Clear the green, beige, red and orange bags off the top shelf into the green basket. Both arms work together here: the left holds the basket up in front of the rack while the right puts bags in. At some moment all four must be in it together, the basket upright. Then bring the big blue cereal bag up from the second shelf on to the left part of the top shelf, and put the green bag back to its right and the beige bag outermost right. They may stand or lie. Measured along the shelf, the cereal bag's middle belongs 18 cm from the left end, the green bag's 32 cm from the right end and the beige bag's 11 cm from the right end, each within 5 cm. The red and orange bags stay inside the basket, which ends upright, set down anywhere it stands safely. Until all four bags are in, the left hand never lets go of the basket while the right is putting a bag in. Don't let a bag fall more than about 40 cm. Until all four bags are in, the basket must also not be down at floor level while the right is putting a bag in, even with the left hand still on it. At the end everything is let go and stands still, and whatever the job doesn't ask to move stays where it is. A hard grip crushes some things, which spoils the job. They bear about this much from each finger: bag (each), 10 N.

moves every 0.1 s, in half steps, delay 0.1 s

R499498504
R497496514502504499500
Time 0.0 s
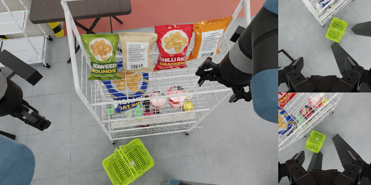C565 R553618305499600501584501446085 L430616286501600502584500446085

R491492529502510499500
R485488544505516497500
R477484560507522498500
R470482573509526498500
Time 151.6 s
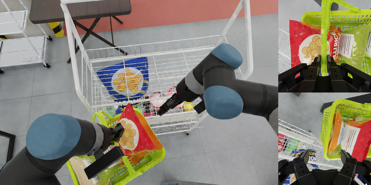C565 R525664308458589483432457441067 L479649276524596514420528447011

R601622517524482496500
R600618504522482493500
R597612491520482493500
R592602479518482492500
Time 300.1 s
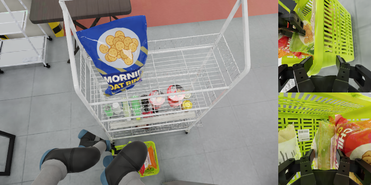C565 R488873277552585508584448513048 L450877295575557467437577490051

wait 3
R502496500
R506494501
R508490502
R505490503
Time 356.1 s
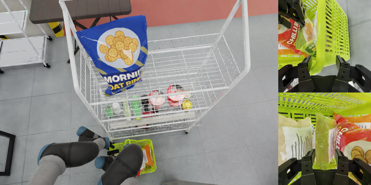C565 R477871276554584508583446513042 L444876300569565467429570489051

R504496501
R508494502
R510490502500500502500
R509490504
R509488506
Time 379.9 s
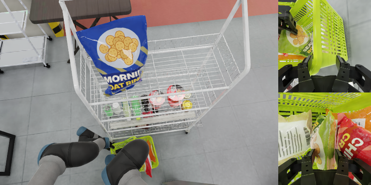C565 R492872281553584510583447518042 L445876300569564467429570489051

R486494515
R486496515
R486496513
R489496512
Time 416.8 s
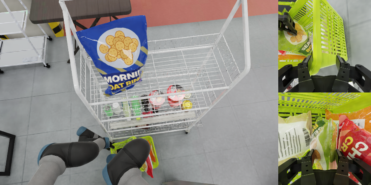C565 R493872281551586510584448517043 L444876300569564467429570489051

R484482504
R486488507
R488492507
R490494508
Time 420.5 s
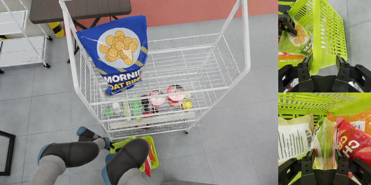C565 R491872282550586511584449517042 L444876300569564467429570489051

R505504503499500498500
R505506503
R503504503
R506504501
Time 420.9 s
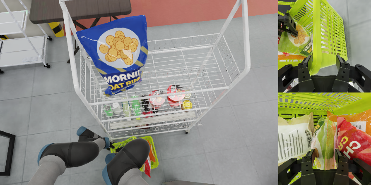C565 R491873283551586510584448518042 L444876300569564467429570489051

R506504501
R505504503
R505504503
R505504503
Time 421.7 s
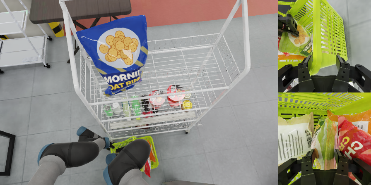C565 R492874283551586510584448518042 L444876300569564467429570489051

R503500503
hold
hold
hold
hold
R502502499
R502502499
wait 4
R502502499
R502504499
R502504500
hold
hold
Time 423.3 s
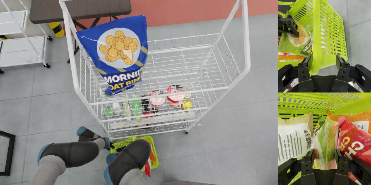C565 R493875283551586510584448518042 L444876300569564467429570489051

hold
hold
R502502499
hold
hold
hold
hold
hold
R502502499
R503504497
R503504497
R503502497
R503500497
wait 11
R505502497
R505502495
R505502495
R505502495
R505502495
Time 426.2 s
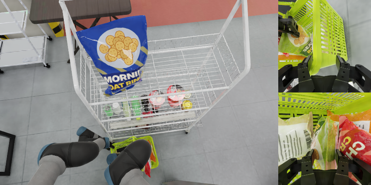C565 R493875283550586511584448517042 L444876300569564467429570489051

R505502495
R505502495
R505502495
R505502495
R505502495
R505502495
R505502495
R505502495
R505502495
R505502495
R505502495
R505502495
R508504494
R508504494
R508502494
R506502493
R506502493
R506502493
R506502493
R506502493
R506502493
R506502493
R506502493
R506502493
R506502493
R506502493
R506502493
R508502494
R508504492
R508504492
R508504492
R508502492
R508502492
R508502492
R508502492
R508502492
R508502492
R508502492
R508502492
R508502492
R508502492
R508502492
R508502492
R509504490
R511504490
R511504490
R511502490
R509502490
R509504490
R509504490
R509504490
R509502490
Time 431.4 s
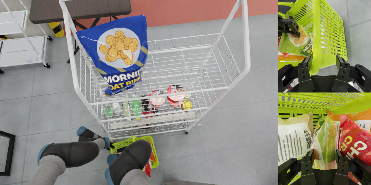C565 R493876283550586511584449517043 L444876300569564467429570489051

R509502490
R509502490
R509502490
R509502490
R509502490
R509502490
R511502490
R511504490
R511504490
R511504490
R511502490
R511502488
R511502488
R511502490
R511502490
R509502490
R509502490
R511502490
R511502490
R509502490
R509502490
R503498495 L500498498
R496492499500500500500 L502494499
R492486498 L502488499
R486482499 L500484500
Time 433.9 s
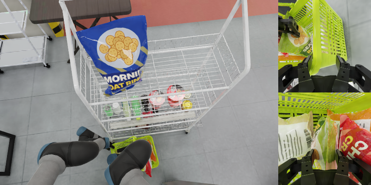C565 R493875282550586511584449517043 L445876300569565467429570489051

R480478497 L493480504
R474476498 L485478509
R477482501 L488484507
R477484502 L486486499500498498500
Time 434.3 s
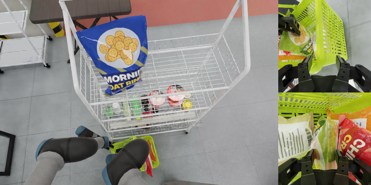C565 R492872282551586511584448517043 L443872300569565467429570489051

R477482501 L481486493501494496500
R475478502 L477482492501492494500
R475476502501500504500 L477482492501492494500
R474474504 L478482488502490492500
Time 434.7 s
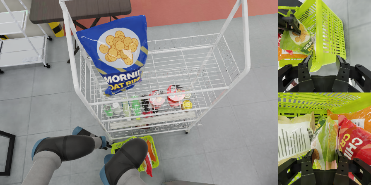C565 R489870281551586511584448517043 L439870299571563470431571487051

R473470502501500506500 L477482486504490493500
R477474502 L482484489503490495500
R477474502501498506500 L482486491503492495500
R474472504501498506500 L479488493501490494500
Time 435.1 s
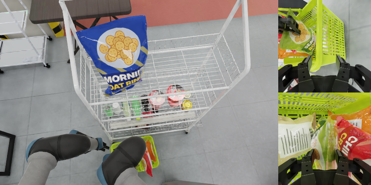C565 R487866281549587510585450517043 L435867297575561475434574484051

R472468503500498508500 L474488489502490492500
R476474504501500506500 L480490491501492494500
R476474504501500506500 L479494495503492495500
R476474504501500506500 L476498496503490495500
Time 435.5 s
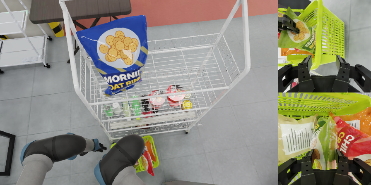C565 R485862281546588510587453517043 L431866296578559480438576482051

R474470504500500508500 L470500495501490494500
R477472502500500508500 L475502492501492494500
R475472502500498508500 L476504490501492494500
R474472504500498510500 L476506490502490492500
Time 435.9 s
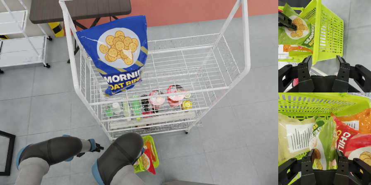C565 R483858281543590509588456517042 L426865296581557485441578480051

R472472503500498510500 L472508489502490492500
R474474504500500510500 L476508488501492494500
R474472504500500510500 L482506487501494496500
R474472504499500512500 L488504489499494496500
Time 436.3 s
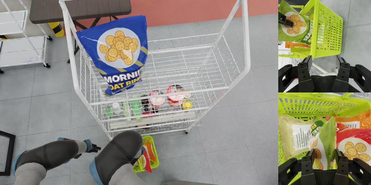C565 R480854281538592509590461518042 L420866295583555490444580478051

R474472504499500512500 L490504489499494496500
R476474504500500510500 L492504490499496496500
R482482506501500506500 L499504489
R482482506501500506500 L502504490
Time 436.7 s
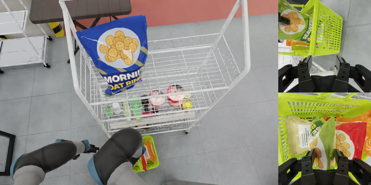C565 R477850280533594508592466518042 L418866295584554493446581477051

R480484505500500508500 L506504491
R479480503500500508500 L506504491
R480482505500500508500 L506504491
R480482505501500506500 L504504491
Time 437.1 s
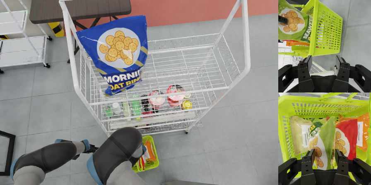C565 R476848280529595508593470518042 L418866295584553493447581477051

R480484505500500508500 L503502495
R484488504
R485490502
R483492504501500504500
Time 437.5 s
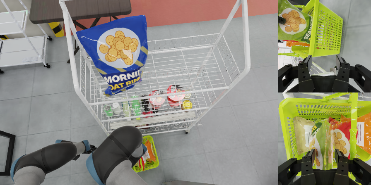C565 R474847280527596507594473518042 L418867294585553493447582477051

R481490503501500506500
R481492503501500506500
R483492502499498506500
R483492504
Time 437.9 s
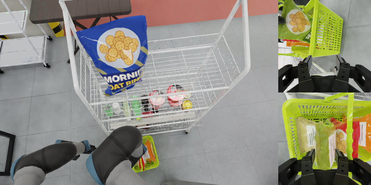C565 R473846280524597507595475518042 L418867294585553493447582477051

R483492504
R483492504501500504500
R483492504
R483490504501500506500
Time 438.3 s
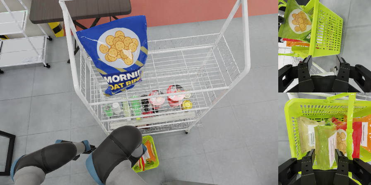C565 R472846280523597506595476519042 L418867294585553493447582477051

R484492504
R484492504
R484492504501500504500
R483492504
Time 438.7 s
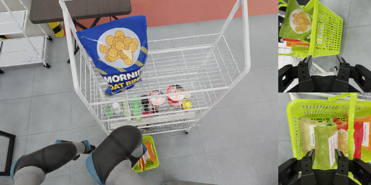C565 R471846280522597506596478519042 L418867294585553493447582477051

R483492504
R483492504501500504500
R483492504
R484492504
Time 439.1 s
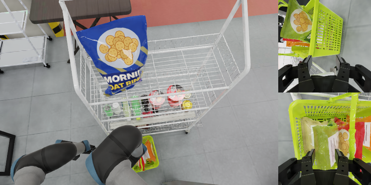C565 R470846279520598506596479519042 L418867294585553493447582477051

R486494505
R486494505
R489494503
R491496502
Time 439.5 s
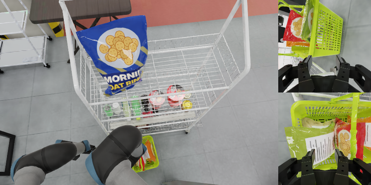C565 R469845280519598506596480519042 L418867294585553493447582477051

R496496501
hold
hold
hold
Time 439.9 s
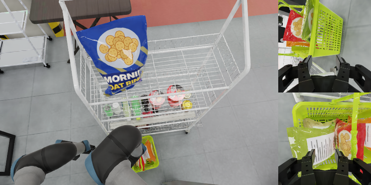C565 R468845280519598506596480519042 L418867294585553493447582477051

hold
R503500503497498503500
R509498504495496505500
R518494509494496507500
R527490509497498505500
R524492510497498505500
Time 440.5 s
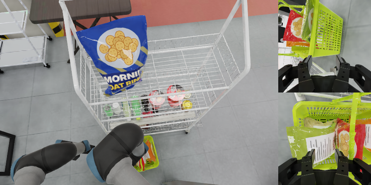C565 R470844281516599504596484521042 L418867294585553493447582477051

R525492508497500505500
R527492509
R531490508499500504500
R533492508499500504500
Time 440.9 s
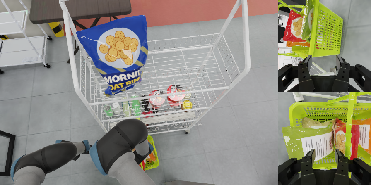C565 R474843282513599503597487522042 L418867294585553493447582477051

R533494508499500506500
R531498508
R532502506
R536506503500500502500
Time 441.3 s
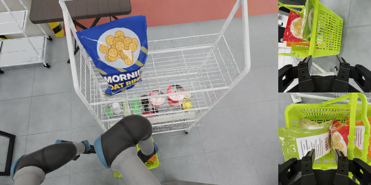C565 R479841284509600503597490522042 L418867294585553493447582477051

R535508500
R533508498497500503500
R532510497
R514510493
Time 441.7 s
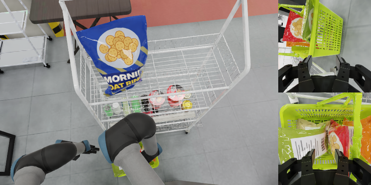C565 R484842285508600502597492523042 L418867294585553493447582477051

R493510488499500496500
R477508484501500494500
R475508486501498494500
R480506491
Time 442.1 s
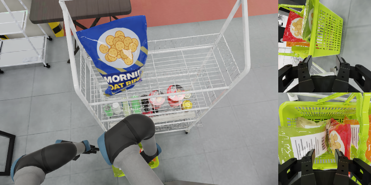C565 R482843283509600502597490523042 L418867294585553493447582477051

R479504493499498496500
R477504492501500494500
R471504493501498494500
R469504492
